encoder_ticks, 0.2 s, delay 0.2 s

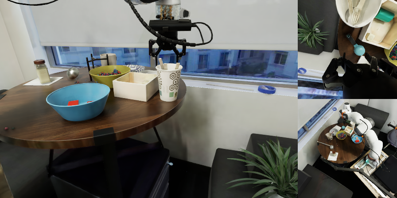R joints 26 33 -41 -91 29 119 -60, 697 -65 88, 7 6 -100, -60 80 1, 78. Camera 152 -488 253, 65 63 -42, 69 -73 -3
2347,2418,1582,1017,2379,3397,1370,78

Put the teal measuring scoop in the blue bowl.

2402,2426,1582,980,2361,3423,1393,78
